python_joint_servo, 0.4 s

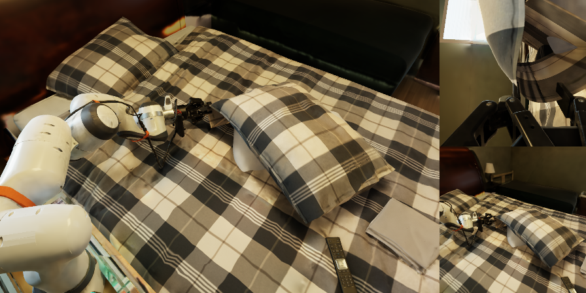R joints 51 89 -33 -56 -76 122 50, 783 260 397, 84 -54 -1, -3 -3 -100, 45. Camera 117 -393 1230, 48 42 -77, 66 -75 0
arm.servo_j([0.899, 1.556, -0.576, -0.969, -1.324, 2.130, 0.871])
arm.gripper.move(0.045)

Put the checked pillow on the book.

arm.servo_j([0.889, 1.598, -0.567, -0.934, -1.360, 2.140, 0.954])
arm.gripper.move(0.020)
